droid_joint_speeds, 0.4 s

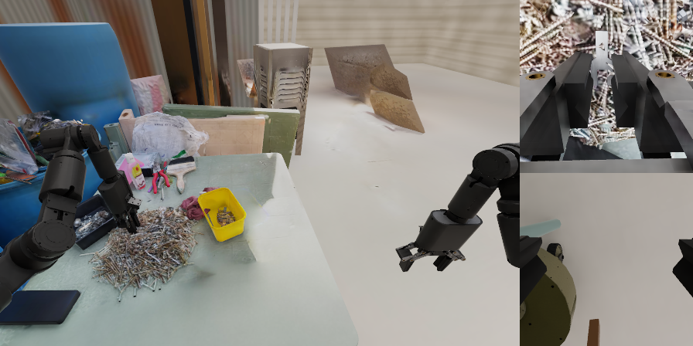R joints -50 59 86 -106 41 140 16, 459 -433 65, 2 -3 -100, -1 -100 3, 78. L joints 11 86 54 31 36 -104 -72, 635 429 33, 0 0 -100, -100 -6 0, 13. Torso joints 0. Base. Camera 114 0 626, 82 0 -58, 0 -100 0

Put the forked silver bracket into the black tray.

[0.00, 0.00, 0.00, 0.00, 0.00, 0.00, 0.00, 0.00, -0.09, -0.01, 0.00, -0.02, 0.02, -0.08, 0.00, 1.00, 0.000, 0.000, 0.000, 0.000]
